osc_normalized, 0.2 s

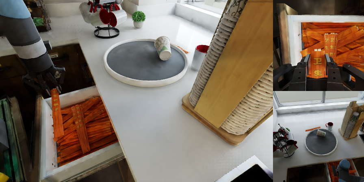R 283 -21 40, 0 0 -100, 97 -23 0, 25. Camera 284 -514 405, 47 55 -69, 77 -63 2

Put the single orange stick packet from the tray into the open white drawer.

[0.032, -0.020, -0.144, 0.000, 0.000, 0.000, 1.00]
